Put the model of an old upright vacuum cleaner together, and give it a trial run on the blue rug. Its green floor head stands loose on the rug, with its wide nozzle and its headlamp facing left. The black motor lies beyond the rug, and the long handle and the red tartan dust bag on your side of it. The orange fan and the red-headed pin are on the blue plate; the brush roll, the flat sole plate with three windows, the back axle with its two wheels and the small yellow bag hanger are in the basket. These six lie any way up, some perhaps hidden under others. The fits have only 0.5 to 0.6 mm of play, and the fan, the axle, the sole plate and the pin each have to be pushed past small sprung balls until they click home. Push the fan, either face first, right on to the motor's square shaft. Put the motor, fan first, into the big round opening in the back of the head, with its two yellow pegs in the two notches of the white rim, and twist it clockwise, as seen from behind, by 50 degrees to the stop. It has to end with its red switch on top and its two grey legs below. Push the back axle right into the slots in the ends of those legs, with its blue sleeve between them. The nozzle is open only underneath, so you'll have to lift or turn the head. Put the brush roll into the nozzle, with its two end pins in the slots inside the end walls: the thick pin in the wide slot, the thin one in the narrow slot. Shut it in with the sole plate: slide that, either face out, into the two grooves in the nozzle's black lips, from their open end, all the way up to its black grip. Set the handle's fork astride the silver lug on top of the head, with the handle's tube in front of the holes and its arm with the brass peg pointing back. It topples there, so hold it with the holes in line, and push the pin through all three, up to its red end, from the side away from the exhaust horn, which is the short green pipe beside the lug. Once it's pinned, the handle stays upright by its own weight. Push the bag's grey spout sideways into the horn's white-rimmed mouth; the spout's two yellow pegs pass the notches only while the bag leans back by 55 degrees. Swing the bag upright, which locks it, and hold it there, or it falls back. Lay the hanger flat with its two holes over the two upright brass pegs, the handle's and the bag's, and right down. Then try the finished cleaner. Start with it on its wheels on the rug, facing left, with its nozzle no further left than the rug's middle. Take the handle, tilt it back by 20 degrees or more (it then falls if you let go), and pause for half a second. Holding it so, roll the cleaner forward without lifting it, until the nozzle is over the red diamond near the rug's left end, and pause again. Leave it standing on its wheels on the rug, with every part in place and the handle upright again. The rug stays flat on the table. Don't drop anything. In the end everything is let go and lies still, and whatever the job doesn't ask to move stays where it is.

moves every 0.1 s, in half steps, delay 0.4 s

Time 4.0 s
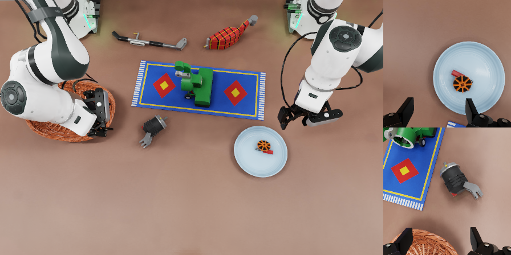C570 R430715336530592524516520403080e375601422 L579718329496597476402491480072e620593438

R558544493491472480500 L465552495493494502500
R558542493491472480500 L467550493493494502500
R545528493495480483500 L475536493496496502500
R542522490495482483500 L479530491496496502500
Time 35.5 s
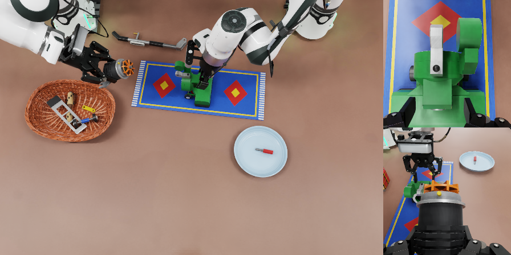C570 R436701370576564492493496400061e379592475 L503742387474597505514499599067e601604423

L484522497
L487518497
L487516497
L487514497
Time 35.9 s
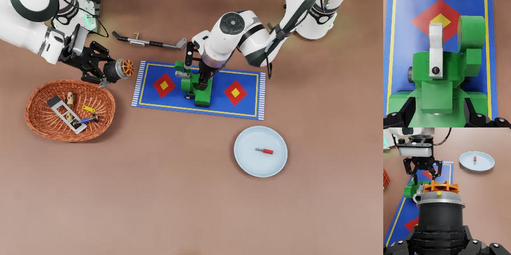C570 R436702370576564492493496400061e379592475 L503744387474597505514499599067e599605422

L488514498
L492510501
L496506499
hold
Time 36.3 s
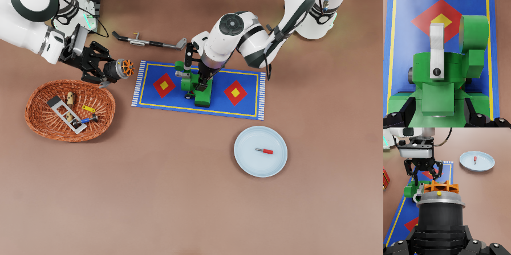C570 R436702370576564492493496400061e379592475 L502745387474597504513499599067e599606422

L503498497
L501496498
L503496500
L503496500
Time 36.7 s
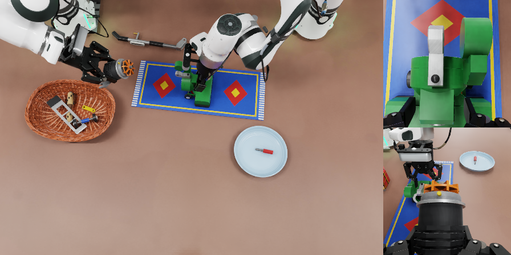C570 R436702370576564492493496400061e379592475 L501747387474596503512500599067e597607421

L504498501
L504498501
L504498501
L504498501
L504498501
L504498501500500500460
L504498501500500500460
L503498503500500500460
L504498501500500500460
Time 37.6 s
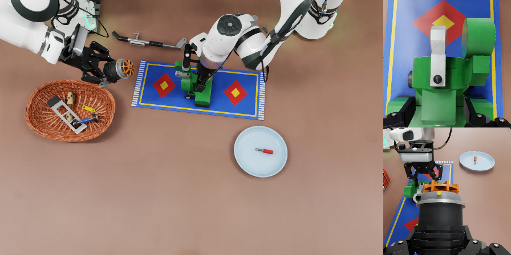C570 R436702370576564492493496400061e379592475 L501747386474596503512500599067e597607421

L504498501500500500460
L504498501498500499460
L504498501498500499460
L504498501
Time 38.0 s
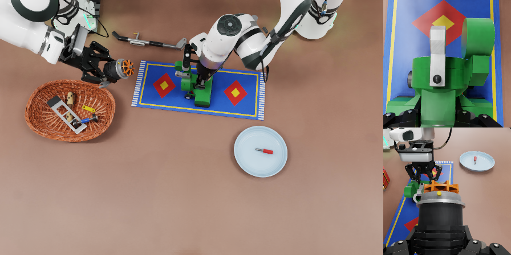C570 R436702370576564492493496400061e379592475 L501747386474596503512500599040e597607421

L504498501
L504498501
L504498501
L504498501
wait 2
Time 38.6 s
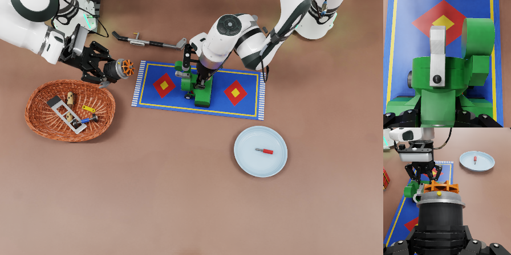C570 R436702370576564492493496400061e379592475 L501747387474596503512501599040e597607421

hold
L497476500
L496452502
L494406501
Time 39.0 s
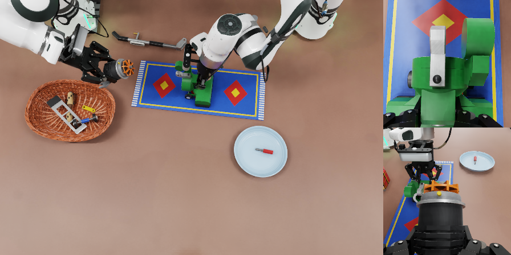C570 R436702370576564492493496400061e379592475 L501747386474597502512501599040e597607421

L493364502
L494380501
L497414497
L498456499
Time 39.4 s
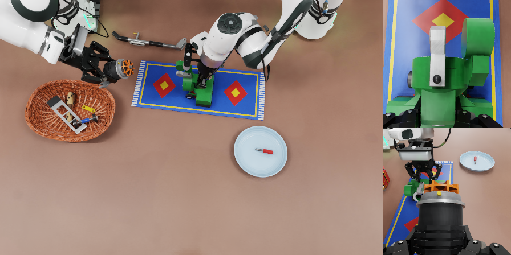C570 R436702370576564492493496400061e379592475 L502745387475597502512501599040e598605423

L496486502505504504490
L493500502506504505490
L491500498505502504490
L488500498
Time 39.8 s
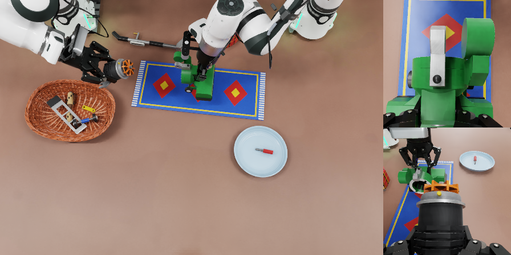C570 R436702370576564492493496400061e379592475 L502730386476597500511503599040e603599430

L487500500
L487500500
L488500498
L488500496
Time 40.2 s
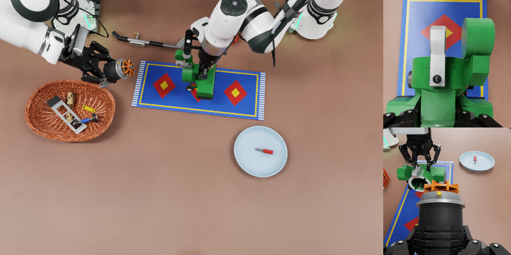C570 R436702370576564492493496400061e379592475 L503729387475597502512501599040e604598431

L489498494
L491498495
L495500496
hold
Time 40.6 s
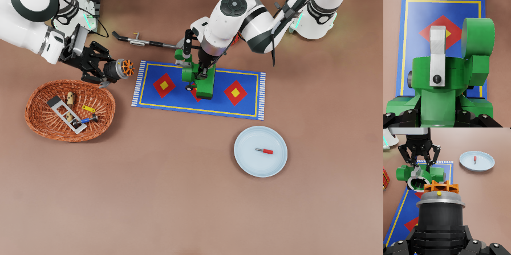C570 R436702370576564492493496400061e379592475 L502729387474597502512501599040e604599431

hold
hold
hold
hold
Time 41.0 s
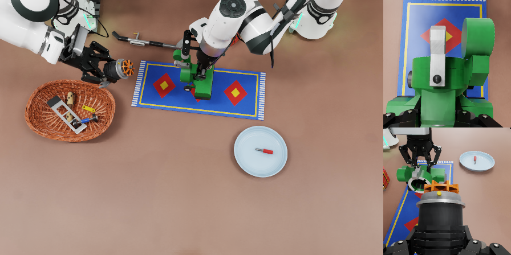C570 R436702370576564492493496400061e379592475 L501729387474596503512500599040e604599430

R500494503499506504490 L498488496494502498490
R501488506498512506490 L495478491488504498490
R501480511496516507490 L484454479477506497490
R505472517495520509490 L477432468467508493490
R505472517495518506490 L482434472469504493490
R510472516496516505490 L483422470467502493490
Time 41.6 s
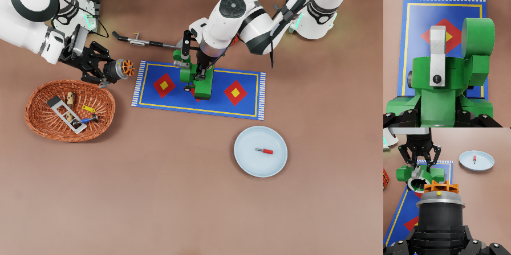C570 R435702370576565491492496400061e379592476 L500729386473596503512501599040e604599430

R516474513497514503490 L485414467464502491490
R516476508499512502490 L489418466464502491490
R523478503498508499490 L485412465462502490490
R530478501498506499490 L482408462462502490490
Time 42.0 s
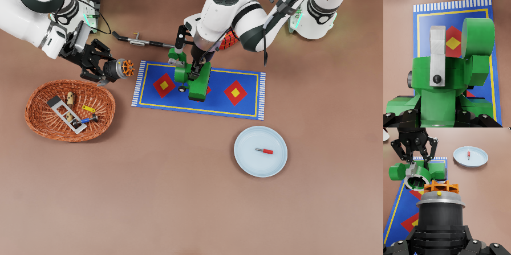C570 R436700370572568486486494401061e381593481 L496722383474596493518512598040e603598432

R531478500 L483416463464502491490
R537474496 L480412461462502490490
R542470493500506497490 L480410458460502488490
R540470492501506496490 L482416462464500491490
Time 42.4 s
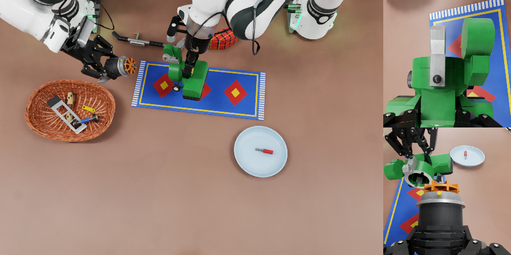C570 R437699371570569483483492402061e382595487 L492712378477595478523527593040e603597437

R542470493501504496490 L479410460462502490490
R540472492 L479412460462502490490
R540474492 L480414461462500490490
R532478492501504496490 L486436470471498494490
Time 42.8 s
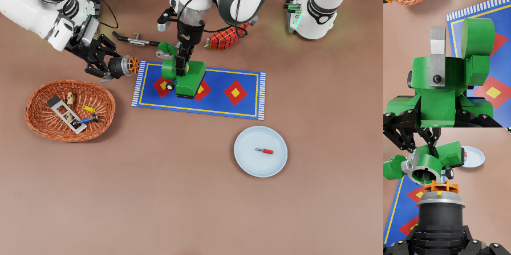C570 R441698371570569482483492402061e382595487 L488701373481591463529541586040e602596439

R532482492501504496490 L486444473475498495490
R529484493501504496490 L489454473478498495490
R529484493502504494490 L489456473478498495490
R529484493502504494490 L487460474480498496490
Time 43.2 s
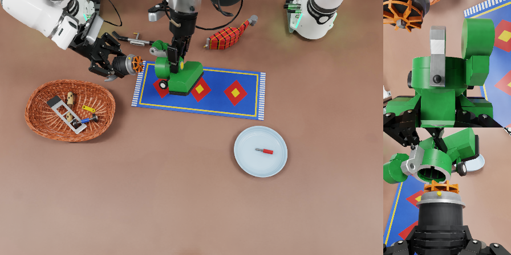C570 R444695371570569482483492402061e383595487 L484690369484585450534552578040e601596440

R528484492504504495490 L485466477481498498490
R526486493504504495490 L484470479484498497490
R526486493504504495490 L485474480484498497490
R525488492504504495490 L485474480486498499490
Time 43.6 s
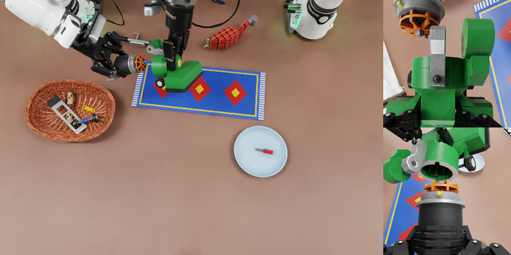C570 R446695370569570481483491402061e383595488 L483684366486581443537557573040e601596441

R523488493504504495490 L485474480486498499490
R523488493502504494490 L487476481486498499490
R521490494502502494490 L490480484487498500490
R521490494502502494490 L491486485489498501490
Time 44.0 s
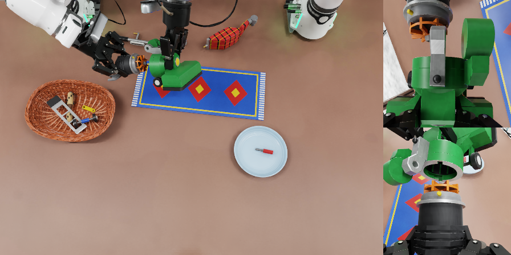C570 R447694370569570481482491402061e383595488 L482681365487579440539560570040e600597441

R521490494504502495490 L493488487490496502490
R519490492504502495490 L493488487492496501490
R518492494 L493488487492496501490
R511494496 L492490491493498502490
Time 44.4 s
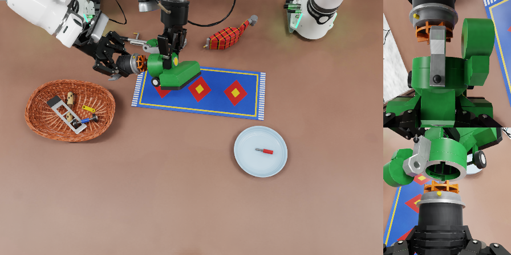C570 R448693370569570481482491402061e383595488 L481679364488577438540561568040e599597441

R505498497 L494494495
hold
hold
R497498500
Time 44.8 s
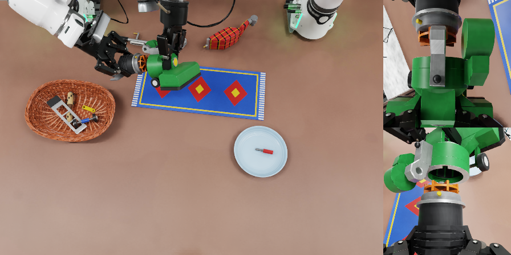C570 R450692370570569481482492402061e383595487 L481678363488576436539563567040e599597441

R499498502
R499498502
hold
hold
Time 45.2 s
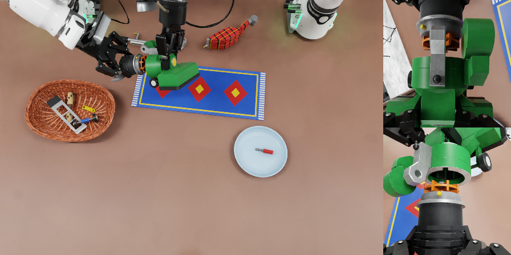C570 R451693369571568482481493402061e382594485 L480678362488575435538564566040e598597441

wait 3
R499500502
R500500500
R505502497498502499490
R511504493
R518504491497502497490
R523504491
R526504490
R529502490
R526502490
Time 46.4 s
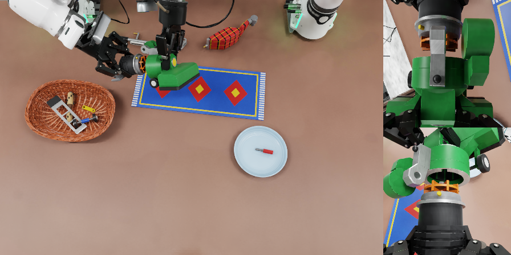C570 R451692369571568481480493402061e382594485 L480678362488575434538564566040e598597441

R526502490
R526502490
R525502492
R523500493
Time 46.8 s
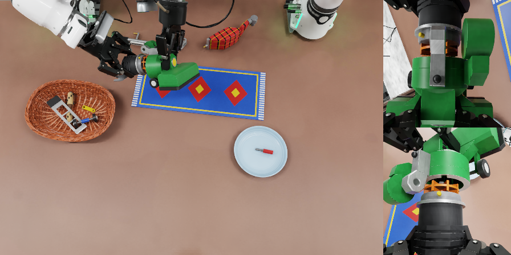C570 R453691368571567480480492402061e382594485 L480678362488575434538564566040e598597441

R524500496
R524500496 L499500504
R524500496 L499500504
R524500496 L499500504
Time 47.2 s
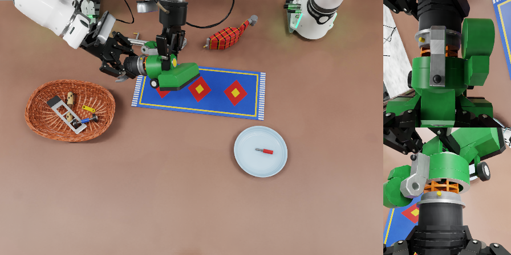C570 R455691367571567479480491402061e382594484 L480678362488575434538564566040e598597441

R523500498 L499500504
R523498498 L499500504
R520496498 L496498505
R518494500 L495496506
R518494500 L494496508
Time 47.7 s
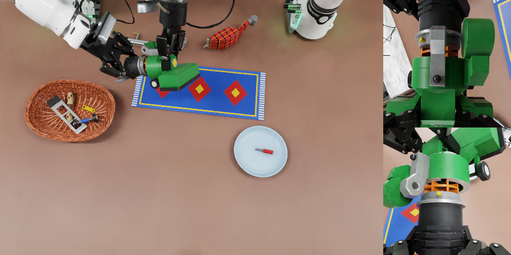C570 R455692367571568479479491403061e382594483 L481678362489575434538564567040e598597441

R518494500 L494496508
R516494500 L494496508
R516494500 L494496508
R516494500 L494496508
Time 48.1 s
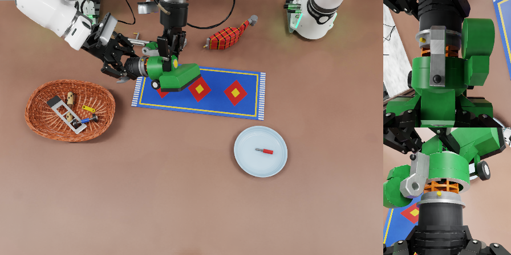C570 R456692367571568479479492403061e382594482 L481678361489575434538564567040e599597441

R516494500 L494496508
R516494500 L494496508
R516494500 L492498506
R516494500 L492498506
R514494499 L492498506
R514494499 L492498506
R513494500 L492498506
R513494500 L492500506
R513494500 L492500506
R513494500 L492500506
R513494500 L492500506
R513494500 L492500506
R513494500 L492500506
R513494500 L492500506
R514494499 L492500506
R515494497 L492500506
R517492498 L492500506
R518492497 L492500506
R521492496500498497490 L492500506
R522490495 L491500508
R525490495 L489500507
R525488495 L489500507
R528486494 L487500507
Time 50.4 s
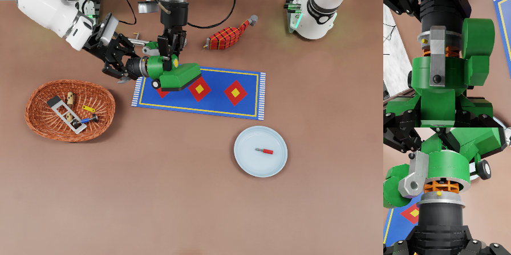C570 R456692367570568479479492403061e382593481 L482678361489574434538564566040e599597441

R528486494 L485500509
R529484496 L484500510
R528486497 L483502512
R527486499 L481502510
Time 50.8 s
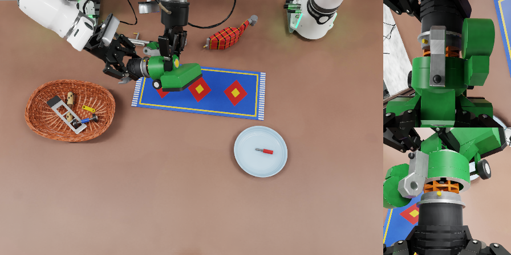C570 R457692366570568479479491403061e382593481 L482677361490574434538564567040e599597441

R525486497 L480502512
R524484499 L480502512
R524484499 L480502512
R524484499 L480502512
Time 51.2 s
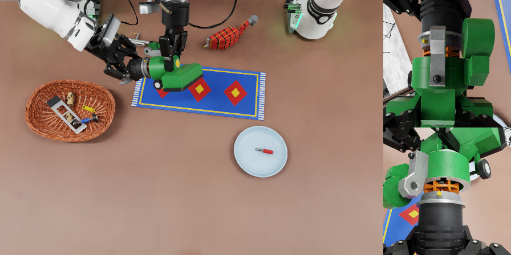C570 R457692366570568479479491403061e382593480 L483677361490574434538564567040e599597441

R524484499 L480502512
R524486499 L480502512
R524486499 L480502512
R524486499 L480502512
R524486499 L478502511
R524486499 L478502511
R524486499 L478502511
R523486498 L478502511
R524486496 L478502511
R522484495 L478502511
R523484493 L478502511
R525484495 L478502511
R525484495 L479504514
R525484495 L479504514
R525484495 L479504514
R524482496 L479504514
R524482496 L479504514
R524482496 L479504514
R524482496 L479506514
R524482496 L479506514
R524482496 L479506514
R524482496 L479506514
R524482496 L479506514
R524482496 L479506514
R524482496 L479506514
R518486497 L484508510
L494508501
R494502498 L496510499
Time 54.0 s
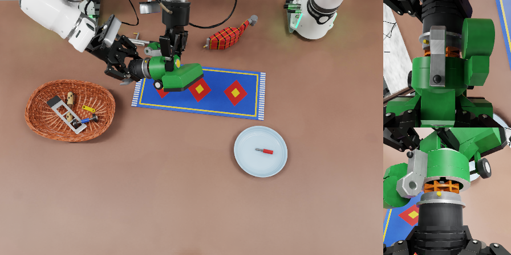C570 R458692365570568479479491403061e382593479 L483677361490574434538565566040e599597441

R494502498 L496510499
R494502498 L496508499
R494500498 L496508499
R494498498 L497506497
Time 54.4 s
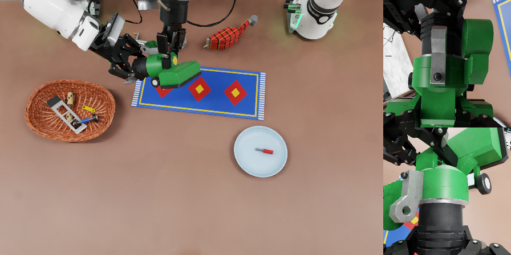C570 R462690365571567480480492402061e382593478 L481677362488574434539565566041e599597442

R494498498 L497504497
R494498498 L498504499
R496498499 L498504499
L500504500
L499504502
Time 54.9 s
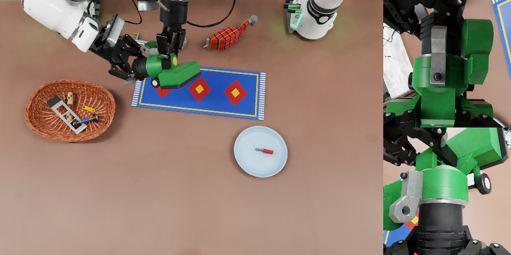C570 R461691365572567480480493402061e382593478 L481677362488574434539565566041e599597441

L500504503
L500504503
L500504503
L500504503
L500504503
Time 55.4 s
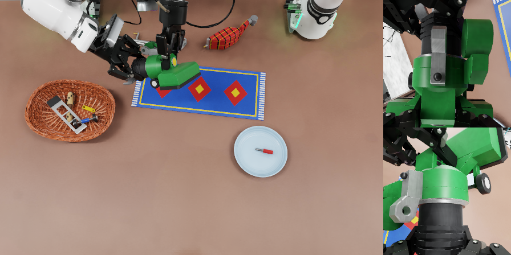C570 R461691365572567480480493402061e382593478 L480677362488574434538565566040e599597441

L502504501
hold
hold
hold
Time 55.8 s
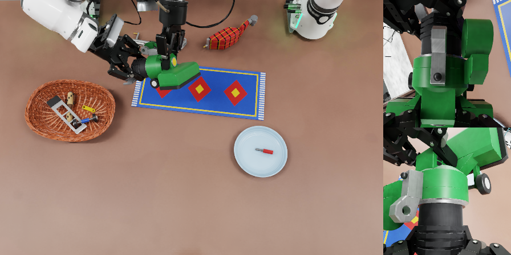C570 R461691365572567480480492402061e382593478 L480677362488574434538565566040e599597441

R503496500
R506498499498500499490
R506496499
R506496499
R506496499
R506496499
R506496499
R506496499
R506496499
R506496499
R506496499
R506496499
R506496499
R506496499
R506496499
R506496499504498498490
R504496501508496496490
R503496503519492495490
R505498504530488491490
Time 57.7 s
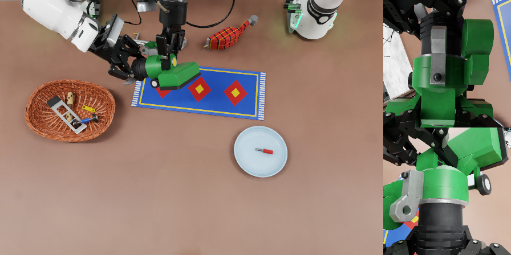C570 R461691365572567480481492402061e382593478 L480678362488575435538564566040e599597441

R506498505542482490490
R507498504550478489490
R509500502556476489490 L503500497
R509500502557476487490 L503500497
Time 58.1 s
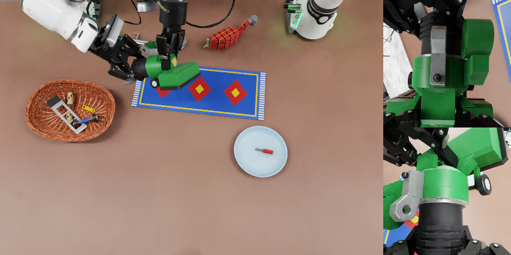C570 R461691365572567482481494402061e382593477 L480678362488575435538564567040e599597441

R509500502557476487490
R507502504559476488490
R507502504559476488490
R505500504559478488490
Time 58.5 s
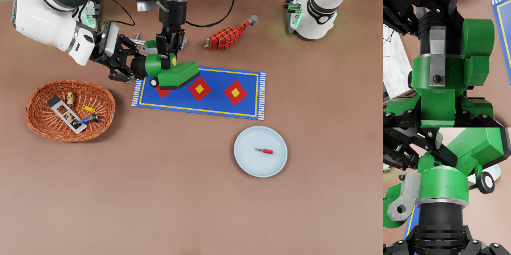C570 R461690367575566501489513401061e380591468 L480677363488575435538564567041e598597441

R503500505556478489490
R503500505552478490490 L496500502
R501500506548480492490 L496500502
R501500506545482493490 L495500503
